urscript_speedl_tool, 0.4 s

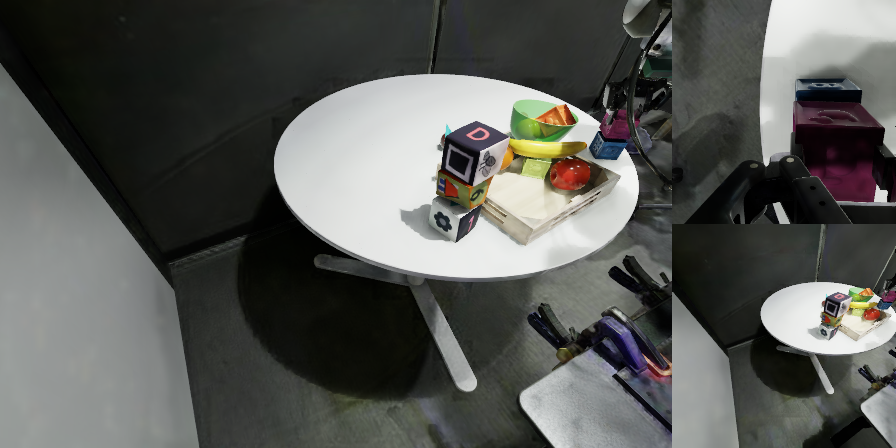R 691 472 777, 0 100 0, -98 0 22, 48. Camera 571, -5 71 70, 100 8 0

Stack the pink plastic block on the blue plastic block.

speedl(in_tool([0.001, 0.000, -0.001, 0.00, 0.00, 0.00]), a=5)
rq_move(232)
